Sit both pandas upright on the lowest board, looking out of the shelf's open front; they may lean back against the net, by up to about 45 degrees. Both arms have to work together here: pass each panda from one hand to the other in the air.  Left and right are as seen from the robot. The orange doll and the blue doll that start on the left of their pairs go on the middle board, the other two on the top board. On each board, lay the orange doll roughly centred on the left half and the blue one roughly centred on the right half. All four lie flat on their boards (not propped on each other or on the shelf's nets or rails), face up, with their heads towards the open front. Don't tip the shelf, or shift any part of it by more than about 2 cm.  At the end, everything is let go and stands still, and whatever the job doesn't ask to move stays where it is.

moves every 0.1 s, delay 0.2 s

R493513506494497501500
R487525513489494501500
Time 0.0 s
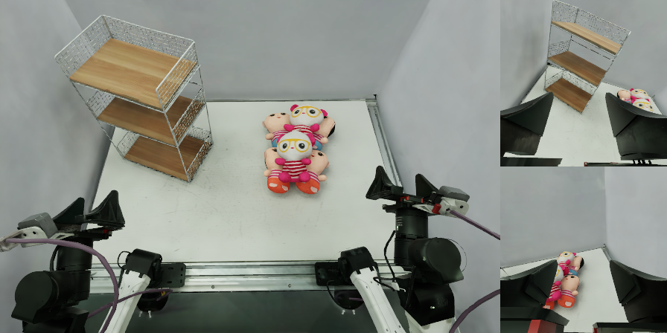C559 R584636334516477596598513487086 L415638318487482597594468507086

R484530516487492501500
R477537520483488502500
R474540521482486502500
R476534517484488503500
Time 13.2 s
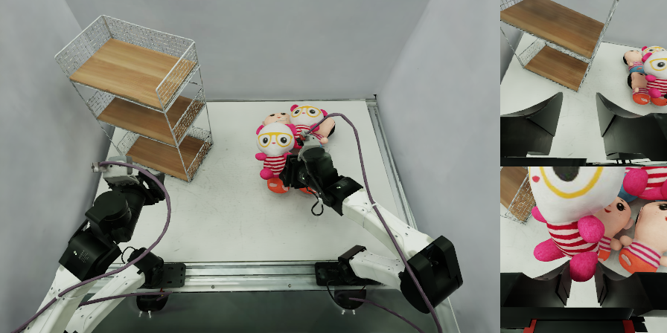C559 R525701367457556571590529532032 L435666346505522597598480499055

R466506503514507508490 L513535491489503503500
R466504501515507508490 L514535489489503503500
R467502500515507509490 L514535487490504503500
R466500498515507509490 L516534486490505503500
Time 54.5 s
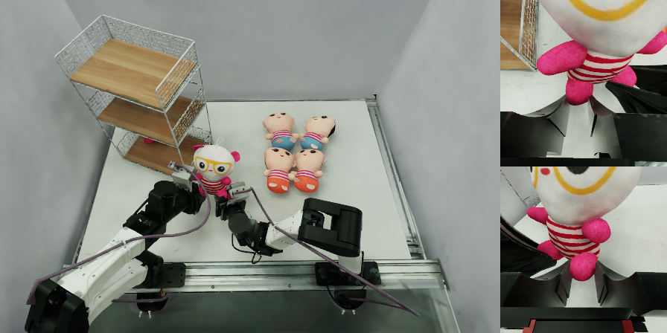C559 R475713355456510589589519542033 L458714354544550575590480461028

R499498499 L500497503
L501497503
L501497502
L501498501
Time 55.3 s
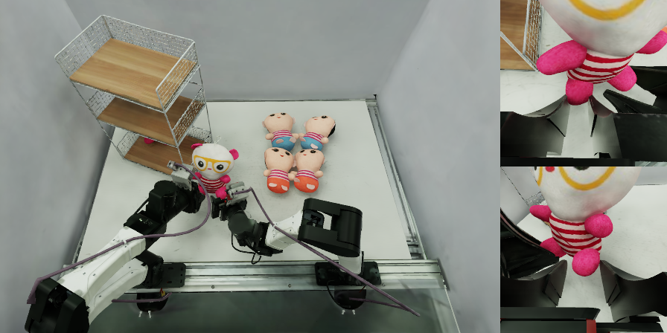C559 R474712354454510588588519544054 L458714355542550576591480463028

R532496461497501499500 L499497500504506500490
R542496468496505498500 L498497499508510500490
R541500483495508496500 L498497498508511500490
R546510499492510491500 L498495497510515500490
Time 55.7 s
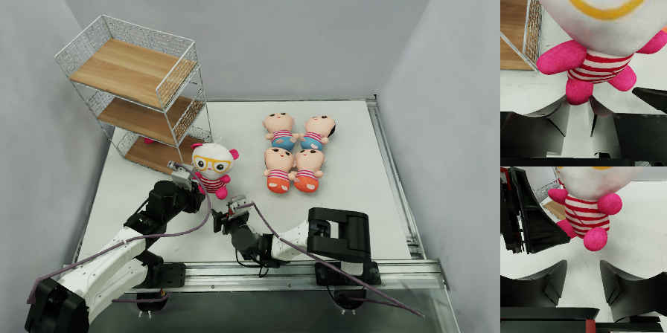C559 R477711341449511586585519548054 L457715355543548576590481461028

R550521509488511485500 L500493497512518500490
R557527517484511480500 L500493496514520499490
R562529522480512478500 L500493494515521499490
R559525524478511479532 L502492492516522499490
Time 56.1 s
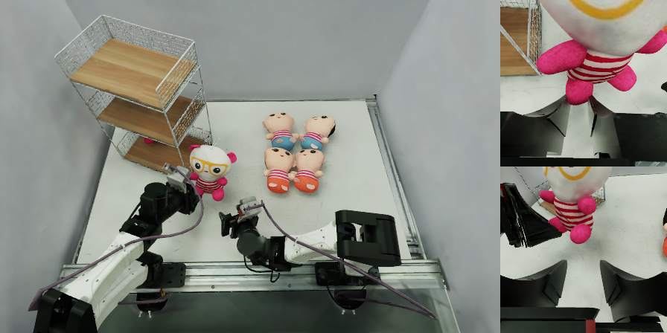C559 R486709341456520588589519541054 L454715355550542576587483453028

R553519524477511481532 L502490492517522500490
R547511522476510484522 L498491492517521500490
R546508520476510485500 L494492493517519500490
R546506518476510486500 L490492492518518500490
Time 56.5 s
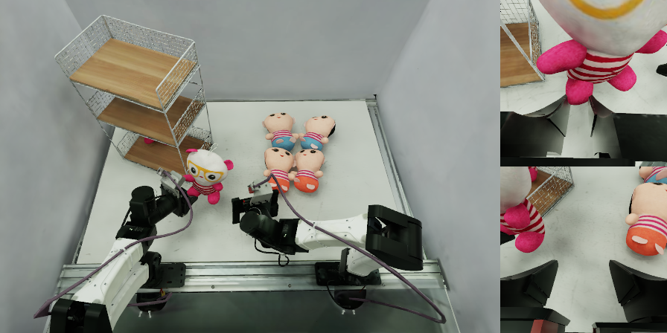C559 R500712351471541586596512526085 L451714355560533573580489440028

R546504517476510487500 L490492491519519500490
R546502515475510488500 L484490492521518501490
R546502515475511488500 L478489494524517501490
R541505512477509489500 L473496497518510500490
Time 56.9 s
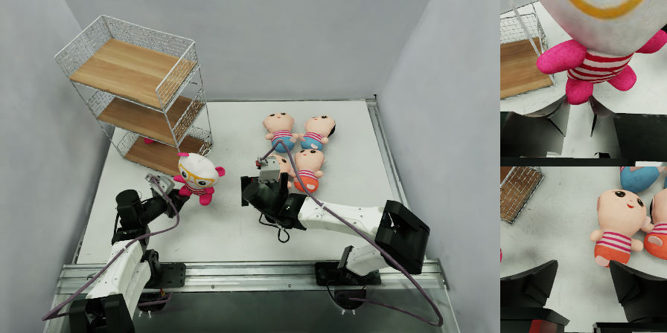C559 R508710359483558580599508515085 L445713355564523573576497435027

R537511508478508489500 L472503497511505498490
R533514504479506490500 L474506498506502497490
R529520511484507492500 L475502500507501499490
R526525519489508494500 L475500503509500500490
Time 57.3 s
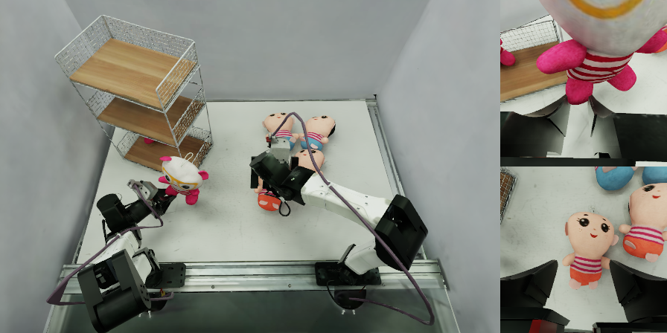C559 R518707368495573569600504503085 L431715357563513577577502436027

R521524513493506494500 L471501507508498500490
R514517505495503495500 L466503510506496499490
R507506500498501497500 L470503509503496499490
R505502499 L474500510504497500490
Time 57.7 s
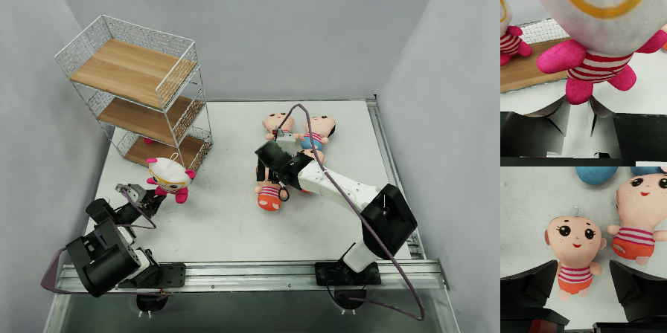C559 R523712373502578562600501495085 L423718358558510581581502442027

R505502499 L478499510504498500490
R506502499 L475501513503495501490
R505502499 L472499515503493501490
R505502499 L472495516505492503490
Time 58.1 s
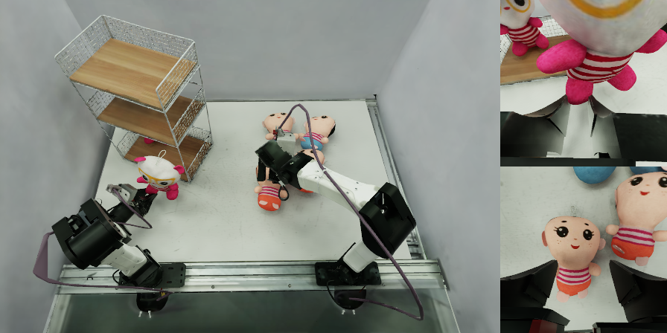C559 R523713373503578562600501495085 L413721361551509586586502449027

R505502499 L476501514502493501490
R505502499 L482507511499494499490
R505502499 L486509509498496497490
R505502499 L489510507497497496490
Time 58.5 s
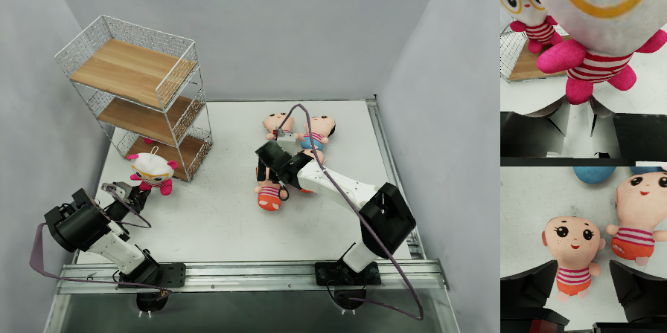C559 R523713373503578562600501495085 L407722365544508589589505455027

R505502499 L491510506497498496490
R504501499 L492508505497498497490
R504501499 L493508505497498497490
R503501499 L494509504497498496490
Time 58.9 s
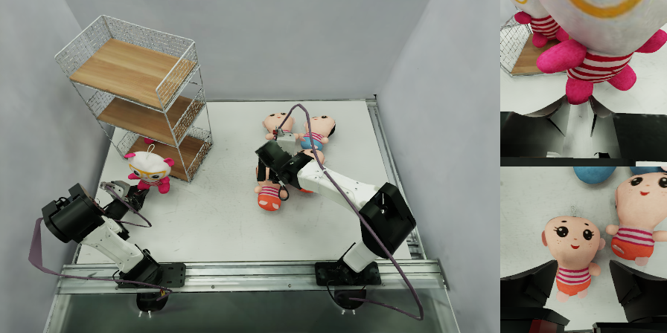C559 R523713373503578562600500495085 L405725367542509590591503458027

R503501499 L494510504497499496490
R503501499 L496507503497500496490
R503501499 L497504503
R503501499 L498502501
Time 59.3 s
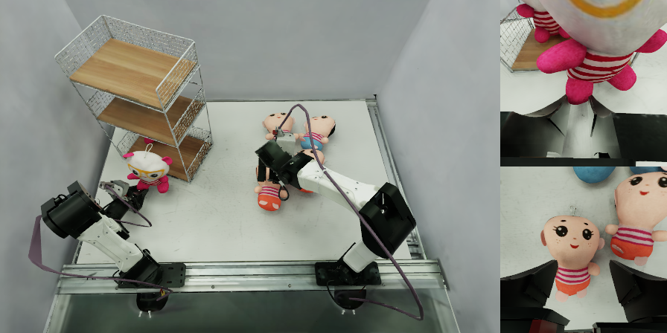C559 R524713373503579562600500495085 L403727367540510591592500460027

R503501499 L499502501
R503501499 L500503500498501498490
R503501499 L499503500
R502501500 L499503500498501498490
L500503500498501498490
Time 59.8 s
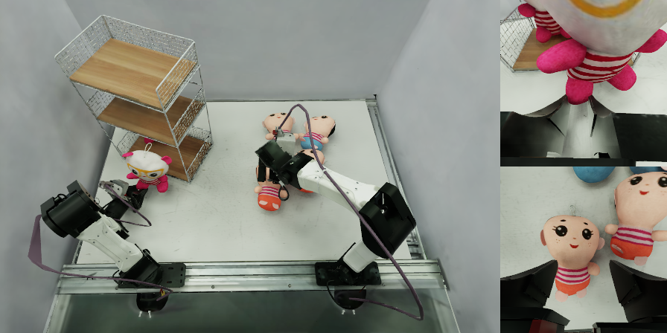C559 R524713372503579561600499495085 L403727368540510591592500460027

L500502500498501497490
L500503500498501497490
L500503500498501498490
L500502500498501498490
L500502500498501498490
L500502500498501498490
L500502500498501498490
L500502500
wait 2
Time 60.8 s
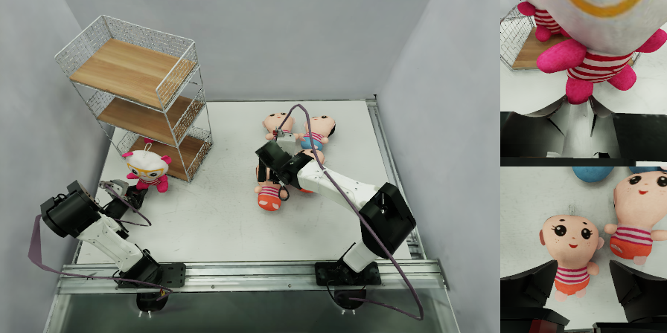C559 R524713372504579561600499495085 L403728368540511591592499460027

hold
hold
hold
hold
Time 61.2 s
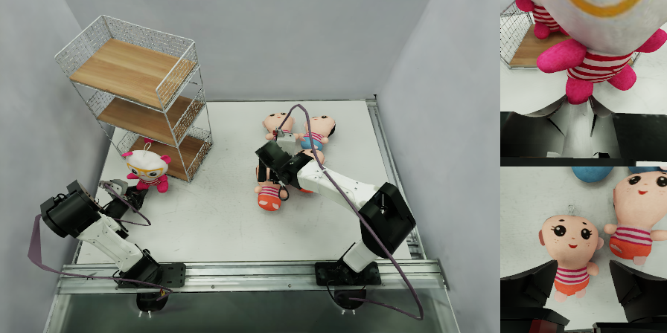C559 R524713372504579561600499495085 L403728368540511591592497460027

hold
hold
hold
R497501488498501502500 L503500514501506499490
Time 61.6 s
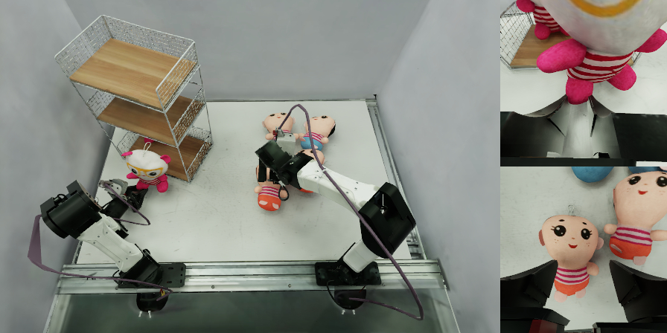C559 R524713372504579561600499495085 L403728368540512591592497460027

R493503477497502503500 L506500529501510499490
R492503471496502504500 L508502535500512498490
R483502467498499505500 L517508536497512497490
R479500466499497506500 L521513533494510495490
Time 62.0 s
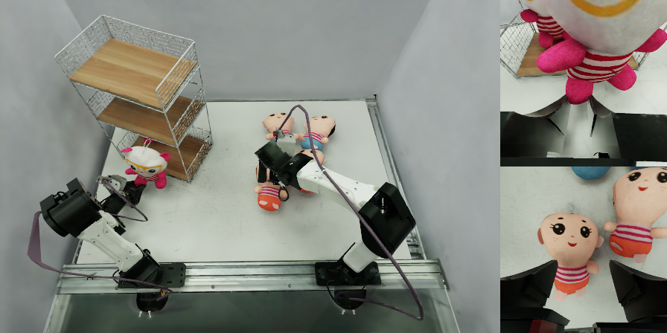C559 R523714370504580560600499494085 L401725376546509588588505453027

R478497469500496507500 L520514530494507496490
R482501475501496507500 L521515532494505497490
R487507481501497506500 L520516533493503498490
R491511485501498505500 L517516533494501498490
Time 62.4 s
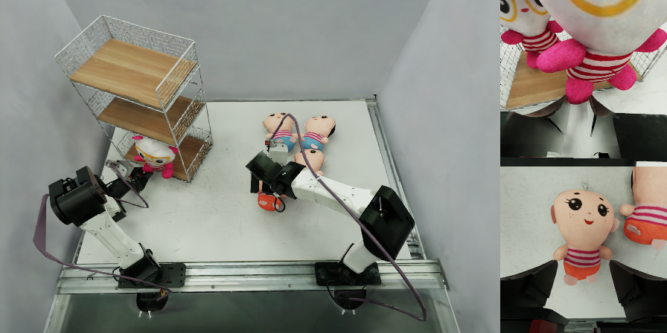C559 R517715362499581559600502499085 L407725385556509582582505443027

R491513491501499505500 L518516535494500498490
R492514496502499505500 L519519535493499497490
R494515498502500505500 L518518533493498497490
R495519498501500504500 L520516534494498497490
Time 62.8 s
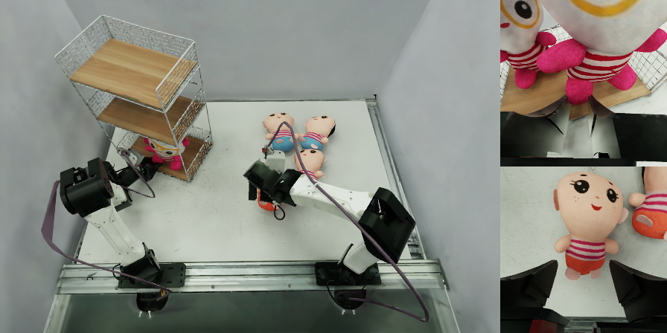C559 R515718359497581559600503502085 L414726397562510578578506438027

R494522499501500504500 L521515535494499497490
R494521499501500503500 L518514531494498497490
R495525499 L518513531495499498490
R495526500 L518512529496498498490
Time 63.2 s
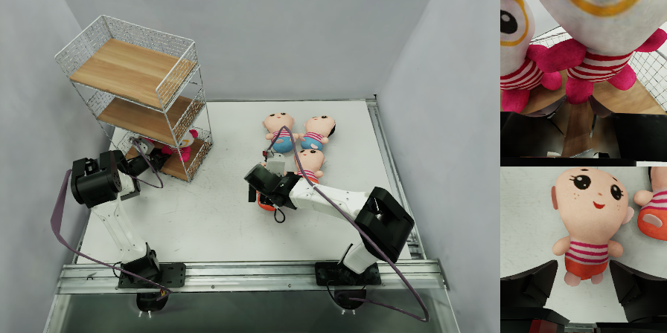C559 R515724359496580559600504502085 L421727408565510576575506435027

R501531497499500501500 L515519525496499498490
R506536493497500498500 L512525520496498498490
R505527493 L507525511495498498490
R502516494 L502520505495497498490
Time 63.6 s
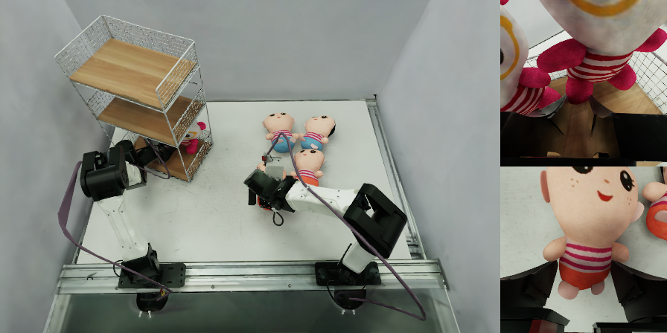C559 R516732359498581558600502501085 L427728416567510574573507432027

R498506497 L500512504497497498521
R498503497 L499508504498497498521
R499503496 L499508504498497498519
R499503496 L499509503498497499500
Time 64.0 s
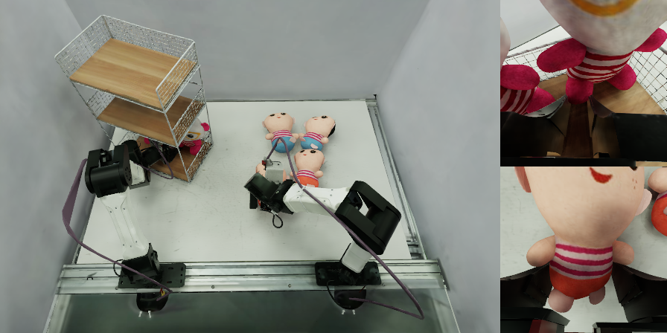C559 R517735358499582557600500501085 L428731417567511573573505432045

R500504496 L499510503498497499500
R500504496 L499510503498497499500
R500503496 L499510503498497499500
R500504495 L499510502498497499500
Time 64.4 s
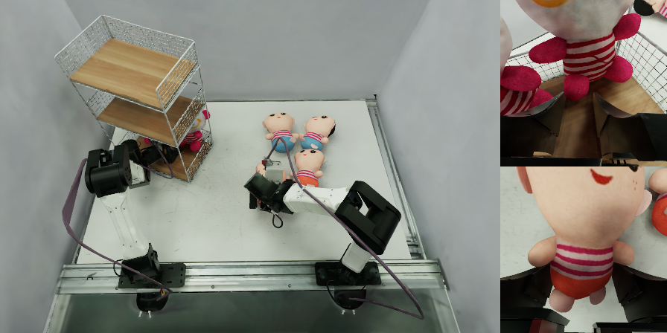C559 R517735358499582558600501501085 L428731417567511573573505432046

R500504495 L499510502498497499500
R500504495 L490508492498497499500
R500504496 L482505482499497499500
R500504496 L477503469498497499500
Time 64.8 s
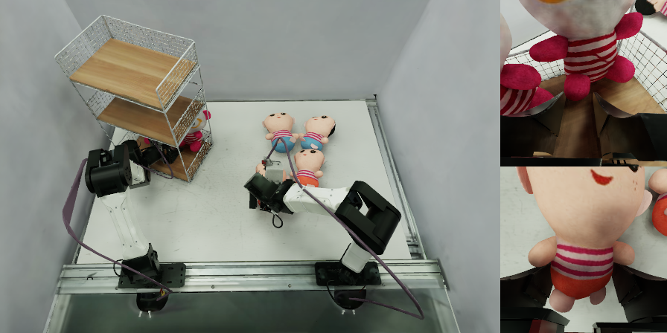C559 R516735358499582558600501501085 L428731417567511574574504432046

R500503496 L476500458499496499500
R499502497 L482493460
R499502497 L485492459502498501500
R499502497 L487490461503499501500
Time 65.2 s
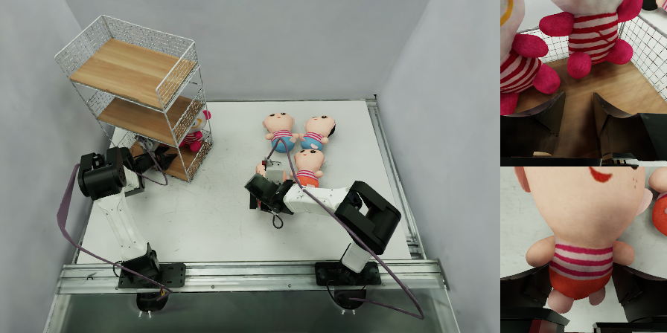C559 R517735358499582558600501501085 L420733407563513577577500437046

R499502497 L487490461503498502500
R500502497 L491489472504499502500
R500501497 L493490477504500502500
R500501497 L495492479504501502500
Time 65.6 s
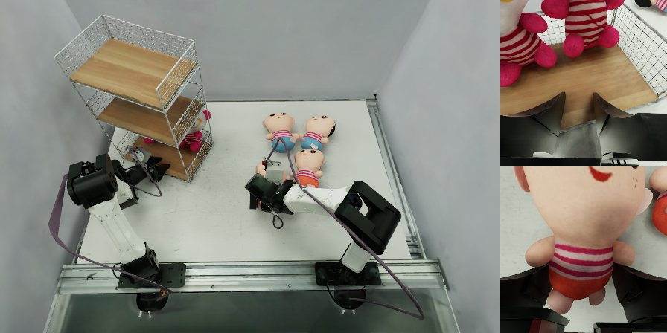C559 R517735358499582558600501501085 L416732397560513579579499439046

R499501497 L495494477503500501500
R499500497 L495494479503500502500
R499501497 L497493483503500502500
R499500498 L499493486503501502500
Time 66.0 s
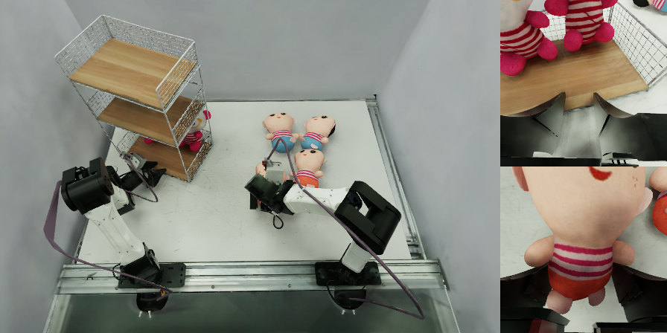C559 R517735358499582558600501501085 L413731391559512580581500441046

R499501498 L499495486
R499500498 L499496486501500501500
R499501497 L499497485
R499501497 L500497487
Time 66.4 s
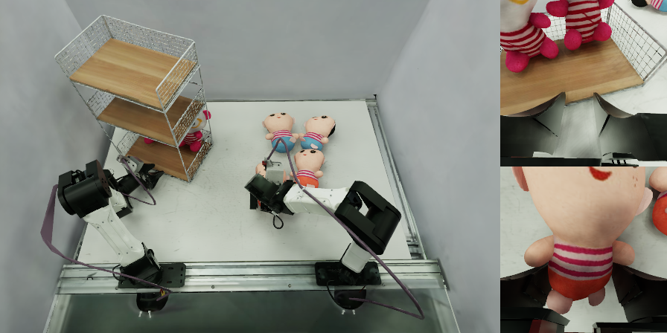C559 R517735358499582558600501501085 L412730388559512580581502441046

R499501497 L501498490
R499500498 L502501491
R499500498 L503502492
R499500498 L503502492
